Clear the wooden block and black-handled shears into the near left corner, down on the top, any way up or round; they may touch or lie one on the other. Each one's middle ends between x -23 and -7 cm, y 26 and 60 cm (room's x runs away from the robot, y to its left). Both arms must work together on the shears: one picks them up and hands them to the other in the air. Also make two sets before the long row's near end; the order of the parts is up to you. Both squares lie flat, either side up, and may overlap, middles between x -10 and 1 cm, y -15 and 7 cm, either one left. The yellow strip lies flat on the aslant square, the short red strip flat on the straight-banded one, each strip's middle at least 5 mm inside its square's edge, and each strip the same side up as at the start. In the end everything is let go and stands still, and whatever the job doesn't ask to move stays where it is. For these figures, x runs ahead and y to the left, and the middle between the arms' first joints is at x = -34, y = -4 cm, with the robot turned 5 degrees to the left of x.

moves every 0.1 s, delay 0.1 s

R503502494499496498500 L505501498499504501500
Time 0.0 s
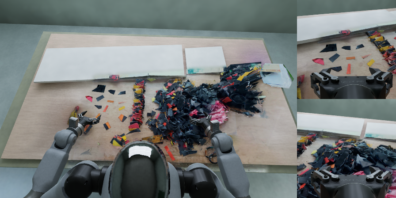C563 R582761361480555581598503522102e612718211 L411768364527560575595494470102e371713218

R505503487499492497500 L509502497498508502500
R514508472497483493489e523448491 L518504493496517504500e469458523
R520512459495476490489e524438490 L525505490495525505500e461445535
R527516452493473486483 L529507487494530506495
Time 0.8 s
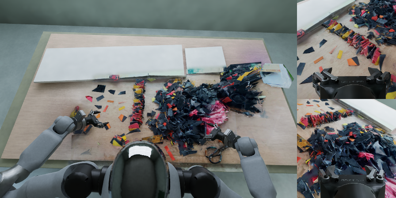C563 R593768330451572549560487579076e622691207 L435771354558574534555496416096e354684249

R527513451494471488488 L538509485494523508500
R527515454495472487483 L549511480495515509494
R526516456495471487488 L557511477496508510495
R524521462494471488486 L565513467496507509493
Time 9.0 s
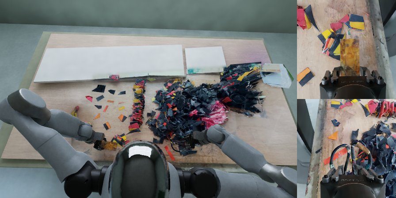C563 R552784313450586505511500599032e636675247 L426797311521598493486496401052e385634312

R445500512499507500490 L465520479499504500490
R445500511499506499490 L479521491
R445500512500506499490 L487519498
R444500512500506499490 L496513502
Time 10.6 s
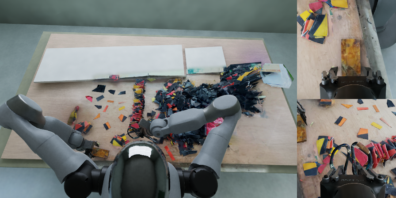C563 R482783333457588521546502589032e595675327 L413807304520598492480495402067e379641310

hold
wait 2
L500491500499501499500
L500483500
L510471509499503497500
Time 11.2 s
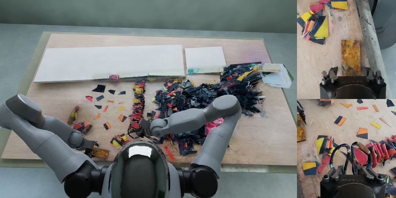C563 R483783334457588521546502589032e595674327 L414804304520598491480495402067e380639310

L521462516498505496500
L533464531499506496491
L543472538499505496491
L547476542500505495486e512492505
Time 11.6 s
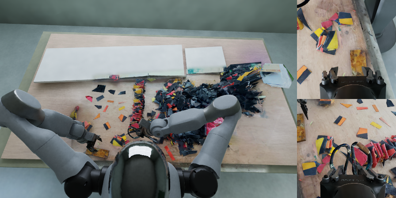C563 R483783334457588521546501589032e595674327 L424791312524596487474493404063e386628308

L545476544500506496491e511495506
L545476545500506496488
L545477547500506496492
L545477544499505496488
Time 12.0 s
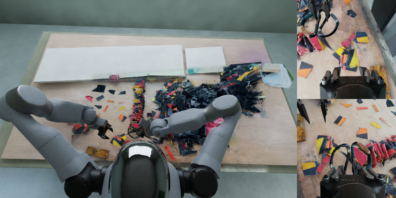C563 R483783334457588521546501589032e595674327 L443782328529594483466493406049e392625312

L545477545500505495492
L549482534500506495491e518505517
L551487522500505496495
L543499503499504497500
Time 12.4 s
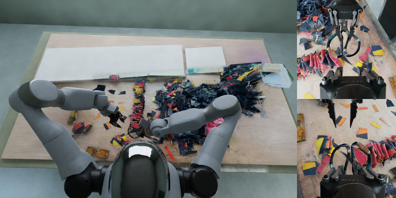C563 R483783334457588521546501589032e595674327 L465773342534591479458495409036e401627319

L532509492499504497500
L518513490499502498500
L510511494
L504507497
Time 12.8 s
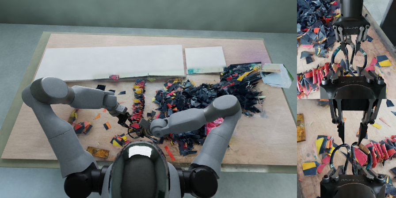C563 R483783334457588521546501589032e595674327 L474776340536590477455495411036e405629324

L501503498
hold
hold
L502506499
L505512499500501500500
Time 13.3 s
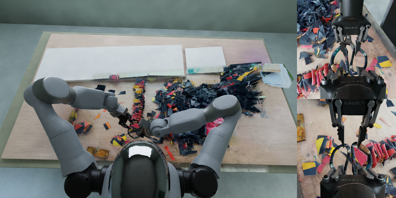C563 R483783334457588521546501589032e595674327 L475777339536590477455495411036e406631325

L506515498
L506515499
L505514499
L504512499
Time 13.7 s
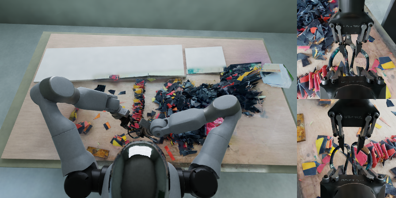C563 R483783334457588521546501589032e595674327 L477783338536590477454495411036e409634328

L502506501500500500464
L501502501500500500464
L500500502500500500475
L500500501500500500476
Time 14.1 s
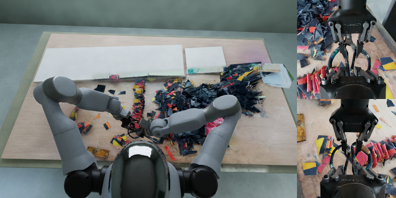C563 R483783334457588521546502589032e595674327 L478785338536590476454495411025e410636329

L500500501500500500476
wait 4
R500500500500500500514
R500500500500500500514
R500500500500500500512e488482506
R500500499500500500505e485477508
R505493496
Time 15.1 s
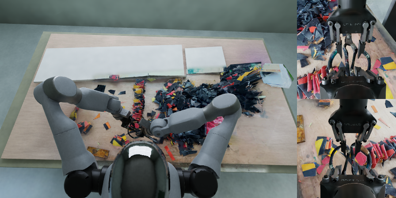C563 R483783334456587522547501588044e594671328 L478785338536590476454495411025e410636329

R508486494
R523473494501501502505 L492500503500498500490
R538466492501501503505e540459466 L484500506500496499490
R555475494501501503515e552460450 L464501507500491498490
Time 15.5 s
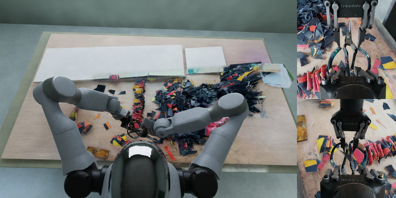C563 R489776332456587522546501589047e600664322 L476785338537590477456495410025e407636328

R564486499501501503512 L450501506500488498490
R570494499500502503519 L440504493500485498490
R569494500500502503514 L441504481500485497490e442504458
R568494501500503503520 L440505472499485496490e441507450
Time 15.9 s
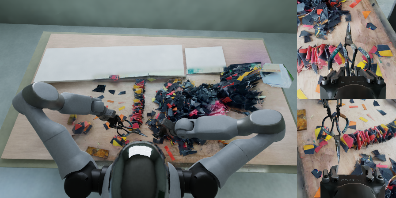C563 R515770331453585524545500589066e622656296 L455787340542589485472497404025e392636319

R567493503501503504514e534506406 L442505473499485496490
R565492504501503504519e526525402 L443505474500485497490
R562492504501502504513 L442505475500485497490
R548491506502502505515 L442505475500484496490e472502450
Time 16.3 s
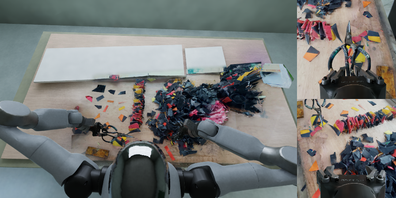C563 R542769330451584525547501589088e634658261 L430789329548587494493497400025e372638299

R546491504502500504509e488446490 L439505477500484497490e480500459
R543494503502501502507e488447498 L438506479500485498490
R533497502 L438506480501485498490
R510497499 L436507478501484498490
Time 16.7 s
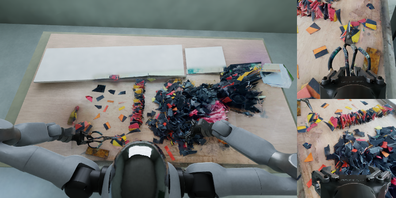C563 R557768332449582527547501588100e633649253 L406791320552585505514497401025e365638285

R503496500 L435507477500485498490
R500496500 L439512480500485498490e486517479
R499496500 L442517482500485498490e483524475
R499496500 L458523488500487498490
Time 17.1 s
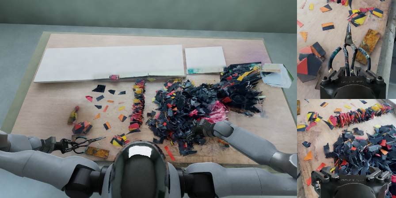C563 R558768332449582527548500588101e632647253 L383795311554583516535496406025e361642279

R499496500 L469525494500491499490
R500497500 L485521499501495499490
L492517499
L497510502e495511488
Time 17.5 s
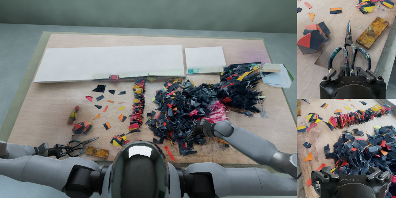C563 R558767332448581527548501588101e632647253 L373804308553582522545495411025e356652273

L498507502e496508488
L500503502501499500514
L500500501500499500511
L501499501500500500509
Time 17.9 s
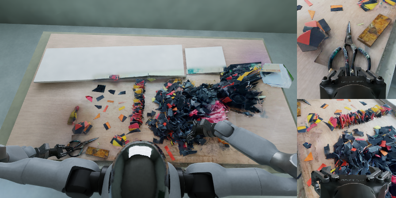C563 R558767332448581527548501588101e632647253 L372807308553582523546495411029e355656270

hold
hold
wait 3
L498492499
L496485498
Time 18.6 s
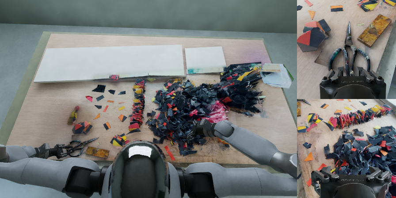C563 R558767332448581527548501588101e632647253 L372806309553582523546495411034e356652271

L501470502499500502500
L509459507497499504500
L530468523495499508509e517456501
L549485532493499510509e512472497
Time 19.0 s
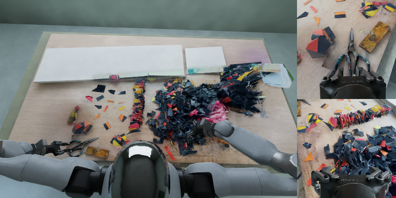C563 R558767332448581527548501588101e632647253 L372794311547586521548496412036e360642274

L565490540494500508513
L561491540494500509509
L560495539494499509511
L560498539494499509508
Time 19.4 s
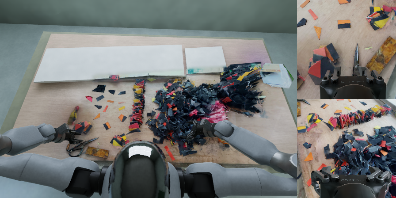C563 R558767332448581527548501588101e632647253 L394791329529595512551495414051e362639275

L559502539494500509511
L557504542494500510508
L552513540494499511510e534509590
L552521542493499512507e560496612
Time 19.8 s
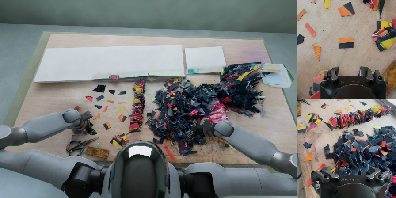C563 R558767332448581527548501588101e632647253 L411792341518598505553495416062e361651286

L540530529494501510505e560504591
L518534516495500508500
L504526508497499506500
L502516507499499504500e528500525
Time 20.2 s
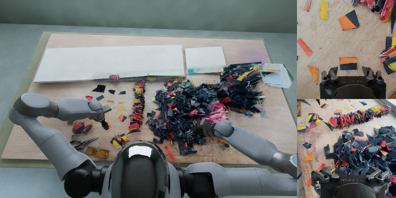C563 R558767332448581527548501588101e632647253 L425803350505600497554495416067e381651318

L499508503e520494515
L497503502
L496500502
L499500502
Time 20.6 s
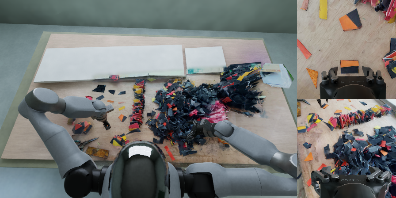C563 R558767332448581527548501588101e632647253 L425805351502600497554496416067e387651323

hold
hold
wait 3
L501503500
L502506500499499499500
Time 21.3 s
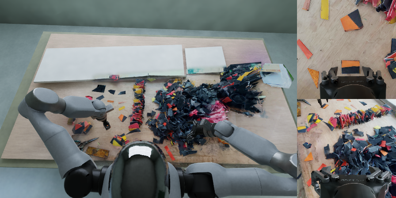C563 R558767332448581527548501588101e632647253 L425806352502600497555496416067e388651323

L502504501e517493510
L502503502e523489513
L499503502
L498504500
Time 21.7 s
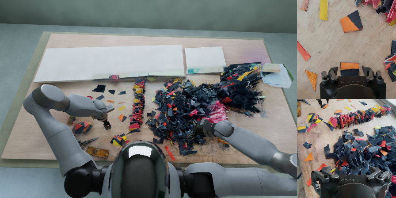C563 R558767332448581527548501588101e632647253 L426807352503600496555495417067e394649327

L500503500e516494508
L500503501e520492509
L500500500
hold
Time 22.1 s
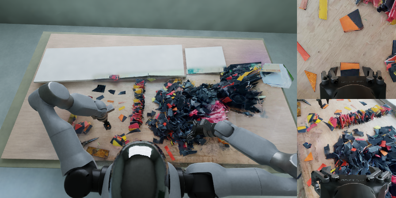C563 R558767332448581527548501588101e632647253 L426808352503600496556495417068e398648329

L500499500
hold
L500499499500500500488
L501499499500500500488
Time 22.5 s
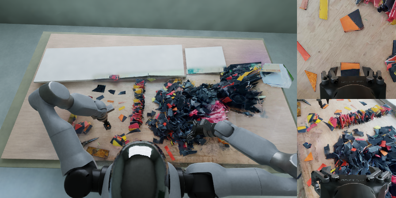C563 R558767332448581527548501588101e632647253 L426808352503600496556495417067e399647329

L501499499500500500460
L501500498499500500460e513494505
L501500497499500500460e513495505
L499500499500500500460
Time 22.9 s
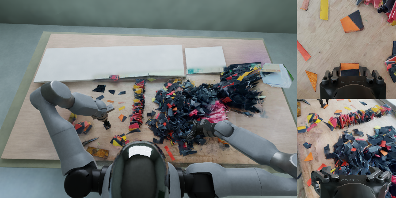C563 R558767332448581527548501588101e632647253 L427808352503600496556495417052e401646330

L499500499500500500460
hold
hold
hold
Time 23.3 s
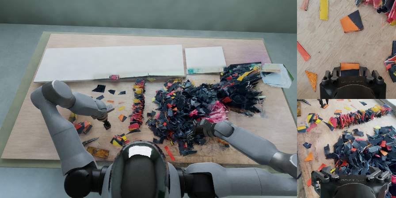C563 R558767332448581527548501588101e632647253 L427808352503600496556495417052e402645330

L503492498
L506483495
L525477485
L541476474e520476499
L558485462e530485507
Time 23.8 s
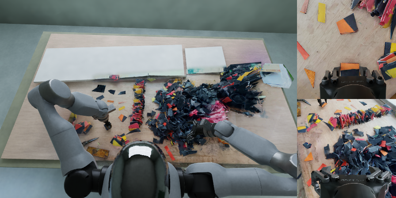C563 R558767332448581527548501588101e632647253 L432802348502600496557496418052e404641329

L562494461
L565500461
L567500465
L571499476
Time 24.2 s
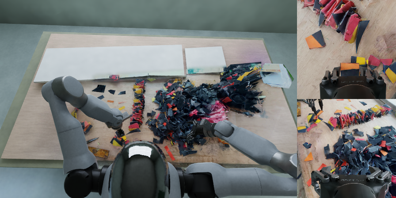C563 R558767332448581527548501588101e632647253 L455799333502600496557496418052e417640333

L573499483
L573500494e535525514
L572501502e530530513
L564508505
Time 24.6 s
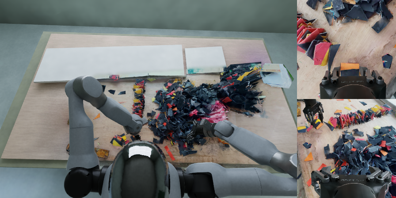C563 R558767332448581527548501588101e632647253 L483799326502600495556495417052e433647339

L555513506
L533517505e511536508
L520518506e496537507
L508514503
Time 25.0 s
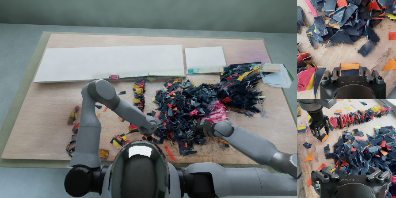C563 R558767332448581527548501588101e632647253 L500805326502600496555495416052e442659342

L505508503
L503503504501500499514
L503501503501500499512e494508501
L502500503500499500510e494507501
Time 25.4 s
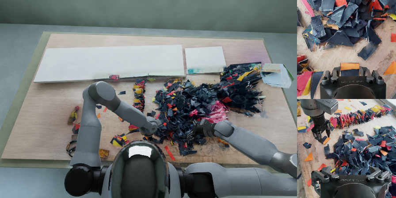C563 R558767332448581527548501588101e632647253 L501808327503600496555495417057e441664343

L502499501
L503499503
L502499503
L502499503
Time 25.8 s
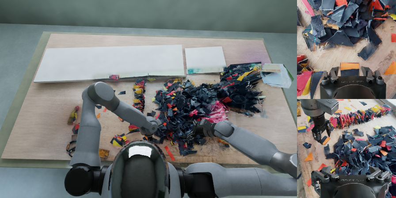C563 R558767332448581527548501588101e632647253 L501808326502600495555495417063e440666343

L502499502
hold
hold
hold
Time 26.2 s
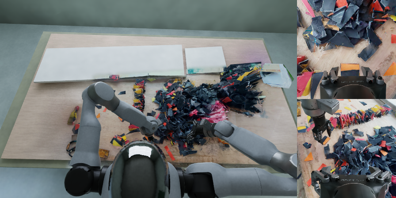C563 R558767332448581527548501588101e632647253 L502808327503600495556495417063e439665343

hold
L496493500
L493485500500499500500
L475478500500496500500
L459475498500495500500
L442485498500494500500
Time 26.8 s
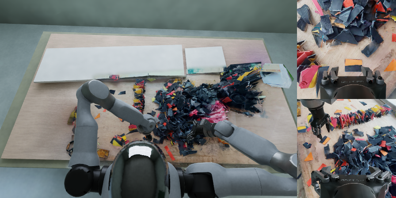C563 R558767332448581527548501588101e632647253 L496801329503600496559495419063e432660342

L436495495500494500500
L431501495499494501500
L434500497499494501500
L439501512499493501500e464479479
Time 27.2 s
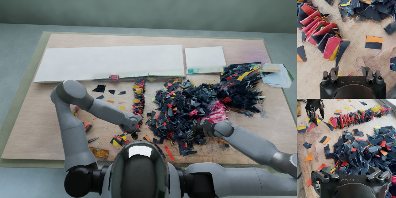C563 R558767332448581527548501588101e632647253 L471799330504600498566496425063e411653336

L445501524499492500500e476477482
L463500549500491500506
L479500562500491501506
L494502568502493501505e525496510
